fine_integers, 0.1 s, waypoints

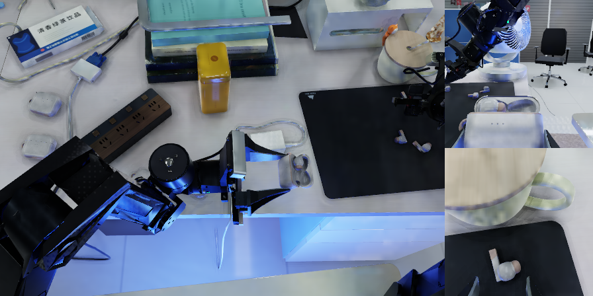R 410 -479 41, 68 -11 -72, -16 -99 -1, 35. L 244 -143 106, -9 -99 11, -100 9 2, 59. Camera 21 -2 688, 43 -7 -90, -11 -99 3
40985,-47852,4137,28592,-2364,11452,3484,24361,-14253,10563,10709,-11547,11749,5922

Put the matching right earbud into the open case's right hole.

40957,-47864,4244,28530,-2333,11514,3536,24323,-14258,10484,10764,-11488,11769,1871
